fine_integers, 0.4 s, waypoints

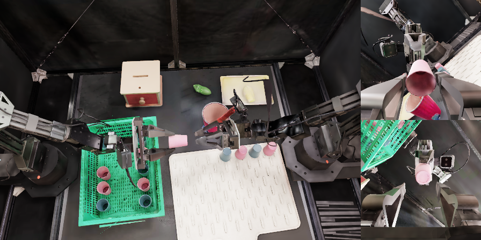R 6 -54 225, 1 100 -2, -70 2 71, 52. L -4 27 224, -2 -100 -2, -71 3 -71, 39. Camera -305 1 968, 45 0 -90, -5 -100 -2
577,-5397,22474,-7237,17851,17478,5185,-438,2741,22420,7203,-17808,17331,3869

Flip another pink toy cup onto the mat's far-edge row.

300,-4790,22442,-7263,17725,17630,5278,197,1928,22629,7193,-17660,17593,2774
